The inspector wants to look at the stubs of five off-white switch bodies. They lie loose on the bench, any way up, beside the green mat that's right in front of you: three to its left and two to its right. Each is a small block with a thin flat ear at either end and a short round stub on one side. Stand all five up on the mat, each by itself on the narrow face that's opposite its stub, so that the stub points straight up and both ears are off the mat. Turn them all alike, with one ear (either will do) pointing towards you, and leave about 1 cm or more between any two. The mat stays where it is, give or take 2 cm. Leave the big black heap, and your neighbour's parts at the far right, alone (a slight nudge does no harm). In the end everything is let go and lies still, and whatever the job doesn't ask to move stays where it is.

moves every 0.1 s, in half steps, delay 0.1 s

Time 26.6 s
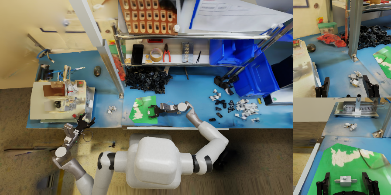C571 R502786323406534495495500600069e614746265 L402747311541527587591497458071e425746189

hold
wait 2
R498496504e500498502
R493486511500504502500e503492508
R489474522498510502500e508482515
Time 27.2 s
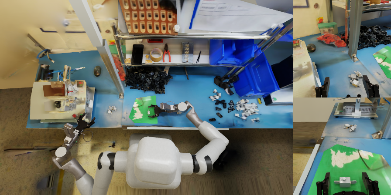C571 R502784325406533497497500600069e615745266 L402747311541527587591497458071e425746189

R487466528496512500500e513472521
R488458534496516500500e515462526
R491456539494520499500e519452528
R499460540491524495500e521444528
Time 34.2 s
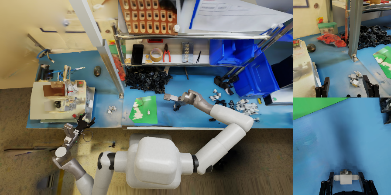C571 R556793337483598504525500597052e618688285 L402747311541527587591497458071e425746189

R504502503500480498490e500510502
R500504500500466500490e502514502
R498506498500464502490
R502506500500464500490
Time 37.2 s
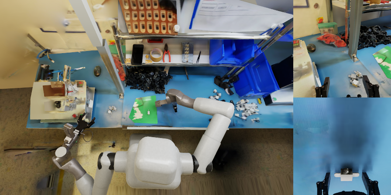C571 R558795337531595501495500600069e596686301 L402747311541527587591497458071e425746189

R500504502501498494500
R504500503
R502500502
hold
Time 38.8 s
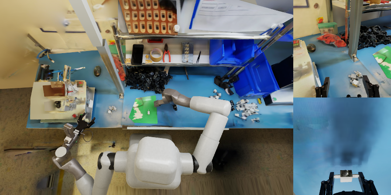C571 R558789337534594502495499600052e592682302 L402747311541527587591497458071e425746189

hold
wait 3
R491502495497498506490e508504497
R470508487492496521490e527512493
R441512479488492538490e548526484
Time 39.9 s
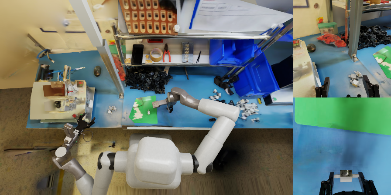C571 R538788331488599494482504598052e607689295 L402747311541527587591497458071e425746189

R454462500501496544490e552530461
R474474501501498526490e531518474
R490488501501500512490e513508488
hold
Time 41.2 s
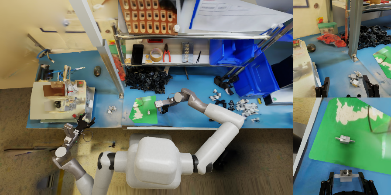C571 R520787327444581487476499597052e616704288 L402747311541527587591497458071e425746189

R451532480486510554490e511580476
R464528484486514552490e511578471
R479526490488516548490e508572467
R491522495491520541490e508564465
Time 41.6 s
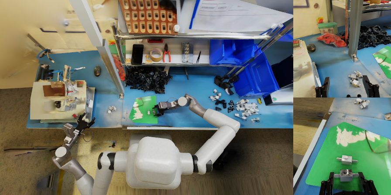C571 R511791324416552486484499599052e618718283 L402747311541527587591497458071e425746189

R504520498494520533490e508550465
R510516499495516525490e507538471
R508512501498510514490e502522482
R504508502498504504490e501510494
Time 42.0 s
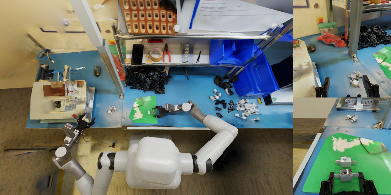C571 R512793323406535495494500600052e619726277 L402747311541527587591497458071e425746189

R502502502
R502500504
hold
hold
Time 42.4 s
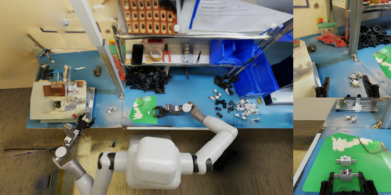C571 R512793324406534495495500600052e619727277 L402747311541527587591497458071e425746189

hold
R500500500500500500518
R500500500500500500518
R500488500500500500515
R500476500
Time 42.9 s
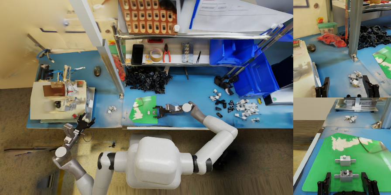C571 R512793324406535495495501600068e620727277 L402747311541527587591497458071e425746189

R498466500
R498466500
R498468500
R498480500
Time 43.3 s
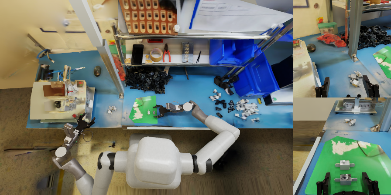C571 R512787324406535495495501600069e621725276 L402747311541527587591497458071e425746189

R498490500
R500496498
hold
hold
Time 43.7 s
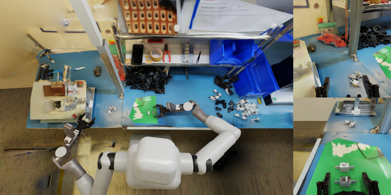C571 R512786324406535495495500600069e622723275 L402747311541527587591497458071e425746189

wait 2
R522496501e507488495
R580482508498498498500e524460483
R643462515e540432465
R676444525502504496500e548422448
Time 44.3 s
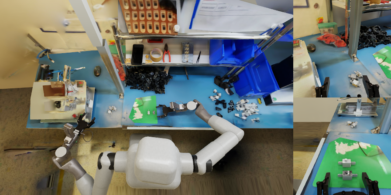C571 R526781324406534492492502600069e626717272 L402747311541527587591497458071e425746189

R663440516504506498500e539432443
R610454511506506499500e525458457
R549482506e510482481
R512496503
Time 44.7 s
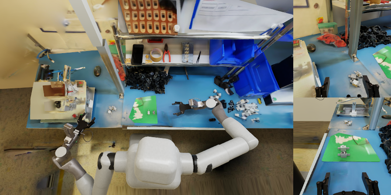C571 R549772326406534495495500600069e632708264 L402747311541527587591497458071e425746189

hold
hold
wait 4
L500500504e496498500
L505502511496504500500e482494504
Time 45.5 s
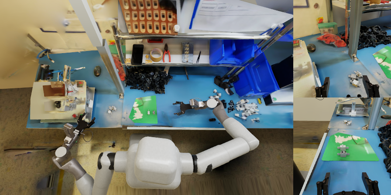C571 R549772326406534496495500600069e632707264 L402747311541527587591498458071e424746190

L513504523492508501500e463488509
L518506532488510503500e445482515
L525512539484512504500e432474520
L532518547481516506500e421466530
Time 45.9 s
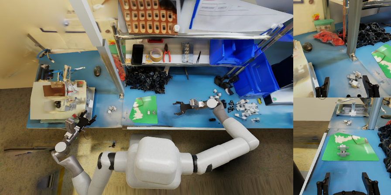C571 R549772326406534496495500600069e632707264 L405748317546534582588495453071e414742193

L540528548477518509500e412458541
L546536547473518513500e409450549
L551546542470520516500e409444561
L553552536466520520500e412438573
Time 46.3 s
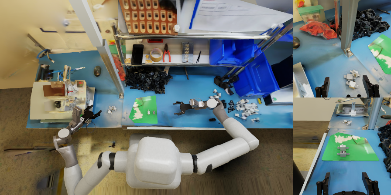C571 R549772326406534496495500600069e632707264 L414755327551553568582493443071e397733203

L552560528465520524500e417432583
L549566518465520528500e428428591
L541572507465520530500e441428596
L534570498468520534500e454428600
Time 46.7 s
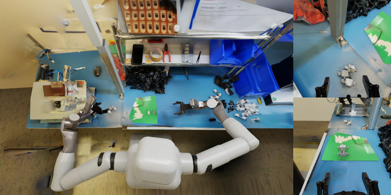C571 R549772326406534496495500600069e632707264 L423768331545577545576493435071e383719220

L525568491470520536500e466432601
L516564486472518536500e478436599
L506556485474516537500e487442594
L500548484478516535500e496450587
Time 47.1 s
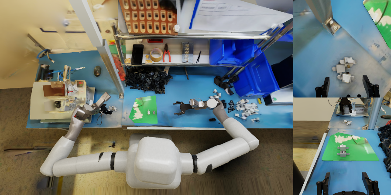C571 R549772326406534496495500600069e632707264 L426781329527593524569499427071e377707239

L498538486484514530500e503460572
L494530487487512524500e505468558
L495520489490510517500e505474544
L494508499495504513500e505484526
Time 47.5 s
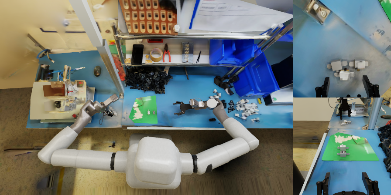C571 R549772326406534496495500600069e632707264 L425787327511599512562503421071e377700251

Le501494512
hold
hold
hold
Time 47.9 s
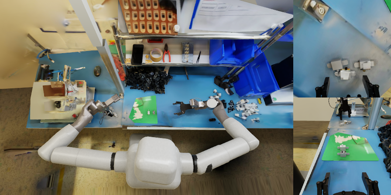C571 R549772326406534496495500600069e632707264 L425788327509599512561504421071e378697256

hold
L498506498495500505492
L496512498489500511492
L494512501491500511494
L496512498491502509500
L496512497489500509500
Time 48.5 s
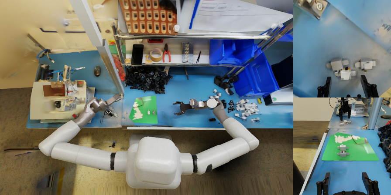C571 R549772326406534496495500600069e632707264 L424790326502600505561503421063e380695262

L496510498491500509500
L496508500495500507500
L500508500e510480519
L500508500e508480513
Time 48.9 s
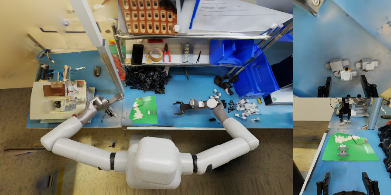C571 R549772326406534496495500600069e632707264 L424792326498600500562501421062e381693267

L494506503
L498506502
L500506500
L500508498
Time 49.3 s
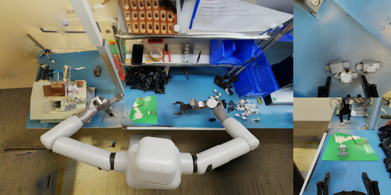C571 R549772326406534496495500600069e632707264 L423793326497600500561502421062e382691268

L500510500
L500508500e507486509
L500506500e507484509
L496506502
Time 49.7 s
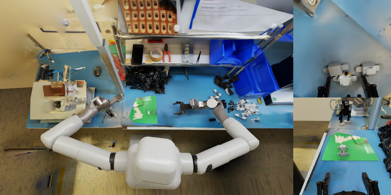C571 R549772326406534496495500600069e632707264 L423795326497600500561502421062e383690269

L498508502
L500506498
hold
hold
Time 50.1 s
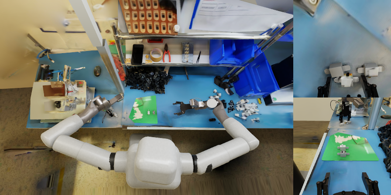C571 R549772326406534496495500600069e632707264 L423796326497600500561502421062e383690270

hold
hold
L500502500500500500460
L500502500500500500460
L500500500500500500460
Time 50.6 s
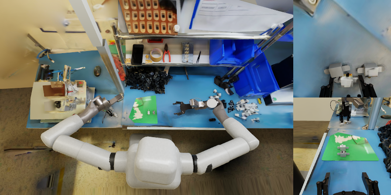C571 R549772326406534496495500600069e632707264 L423796326497600500561502421051e383690270

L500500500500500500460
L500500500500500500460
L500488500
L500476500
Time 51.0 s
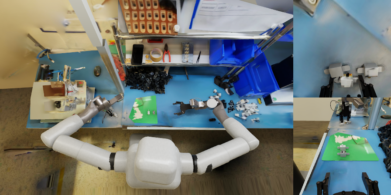C571 R549772326406534496495500600069e632707264 L423795326497600500561502421051e383689270

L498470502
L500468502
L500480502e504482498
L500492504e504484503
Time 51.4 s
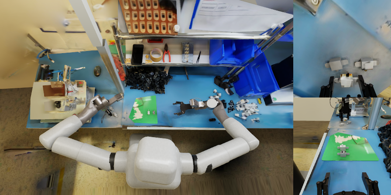C571 R549772326406534496495500600069e632707264 L424790326498600500562502421051e383688268

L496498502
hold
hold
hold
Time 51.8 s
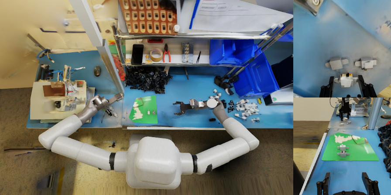C571 R549772326406534496495500600069e632707264 L423790326497600500561502421051e383686268

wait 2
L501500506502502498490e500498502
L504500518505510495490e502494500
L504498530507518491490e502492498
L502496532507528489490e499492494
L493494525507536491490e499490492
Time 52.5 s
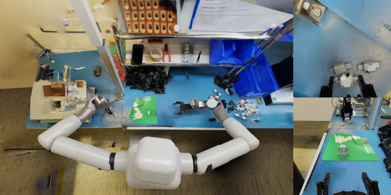C571 R549772326406534496495500600069e632707264 L424790331503600505549503413051e383685268

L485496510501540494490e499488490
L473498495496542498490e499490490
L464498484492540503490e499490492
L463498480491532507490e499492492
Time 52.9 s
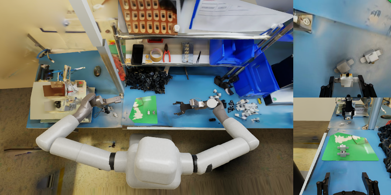C571 R549772326406534496495500600069e632707264 L420789331507600501520500402051e383683266

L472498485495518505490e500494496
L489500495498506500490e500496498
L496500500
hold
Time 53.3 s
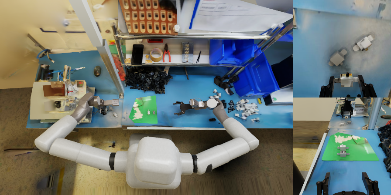C571 R549772326406534496495500600069e632707264 L417789329505600498512498401051e383682265

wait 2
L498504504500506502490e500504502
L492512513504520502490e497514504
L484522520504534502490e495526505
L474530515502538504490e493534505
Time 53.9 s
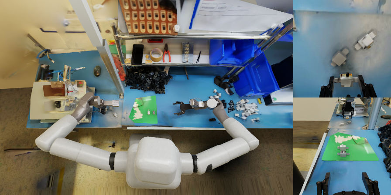C571 R549772326406534496495500600069e632707264 L415791332502600500496500400051e383684266

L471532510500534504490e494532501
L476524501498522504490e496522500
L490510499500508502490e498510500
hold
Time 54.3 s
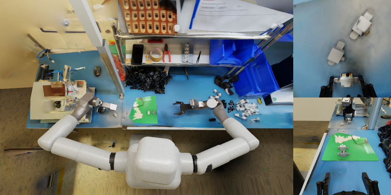C571 R549772326406534496495500600069e632707264 L410795333499600500479500402051e382689266

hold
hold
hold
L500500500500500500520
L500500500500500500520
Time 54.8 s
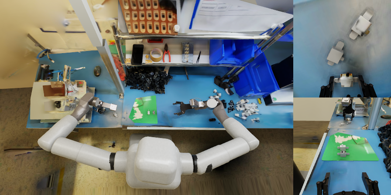C571 R549772326406534496495500600069e632707264 L410795333500600500479500402053e382689266

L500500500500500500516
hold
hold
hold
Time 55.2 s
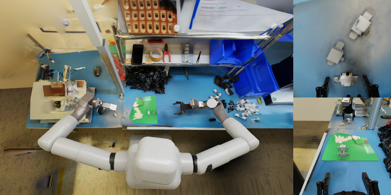C571 R549772326406534496495500600069e632707264 L410795333500600500479500402069e382688267

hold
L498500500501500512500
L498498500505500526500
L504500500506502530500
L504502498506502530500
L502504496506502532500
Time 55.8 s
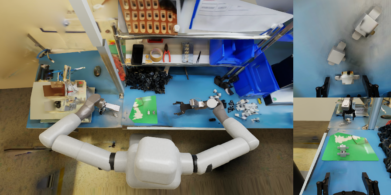C571 R549772326406534496495500600069e632707264 L409795334479598505480501402069e385686272

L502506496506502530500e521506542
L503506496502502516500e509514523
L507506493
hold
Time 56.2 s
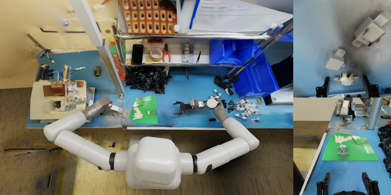C571 R549772326406534496495500600069e632707264 L409796334467594508479501402069e388686277

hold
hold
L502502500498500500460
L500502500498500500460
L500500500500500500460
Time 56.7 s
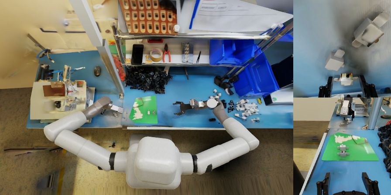C571 R549772326406534496495500600069e632707264 L409795333467594507479500402051e388686277

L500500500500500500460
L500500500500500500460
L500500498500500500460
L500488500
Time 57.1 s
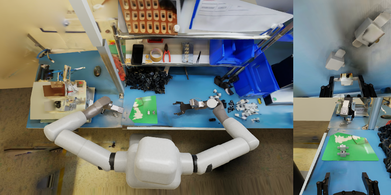C571 R549772326406534496495500600069e632707264 L409795334466594507479500402051e388685277

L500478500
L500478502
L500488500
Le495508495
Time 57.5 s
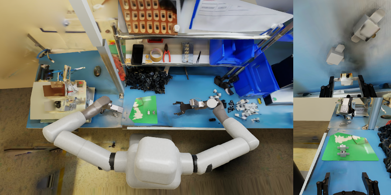C571 R549772326406534496495500600069e632707264 L409792333467594507479500402051e387685276

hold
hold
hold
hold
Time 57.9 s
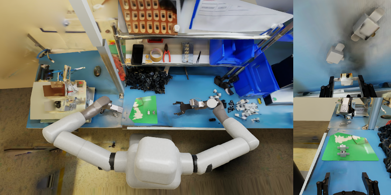C571 R549772326406534496495500600069e632707264 L409792333466594508479500402051e386686274

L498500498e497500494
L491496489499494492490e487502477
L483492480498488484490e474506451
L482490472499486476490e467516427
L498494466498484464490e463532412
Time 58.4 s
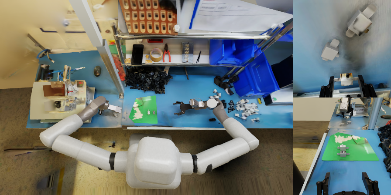C571 R549772326406534496495500600069e632707264 L407791329476597504485501401051e382689266

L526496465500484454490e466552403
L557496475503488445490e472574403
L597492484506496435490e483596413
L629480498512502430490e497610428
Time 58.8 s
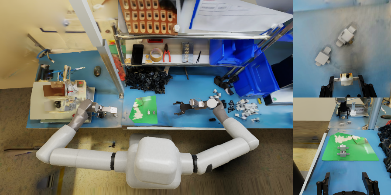C571 R549772326406534496495500600069e632707264 L420790323516599504492505400051e378702249

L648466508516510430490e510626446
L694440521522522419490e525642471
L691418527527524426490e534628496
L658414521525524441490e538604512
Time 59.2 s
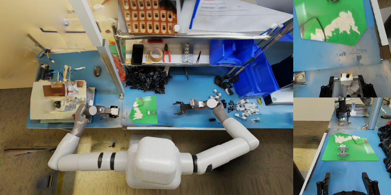C571 R549772326406534496495500600069e632707264 L456778325567574510487525404051e381726242

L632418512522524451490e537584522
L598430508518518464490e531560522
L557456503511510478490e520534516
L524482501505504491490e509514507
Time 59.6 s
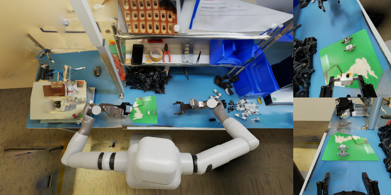C571 R549772326406534496495500600069e632707264 L473767326582557509483538409051e386737244

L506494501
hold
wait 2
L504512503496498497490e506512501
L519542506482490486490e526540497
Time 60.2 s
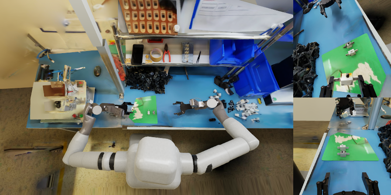C571 R549772326406534496495500600069e632707264 L474767327583555509484538409051e389742244

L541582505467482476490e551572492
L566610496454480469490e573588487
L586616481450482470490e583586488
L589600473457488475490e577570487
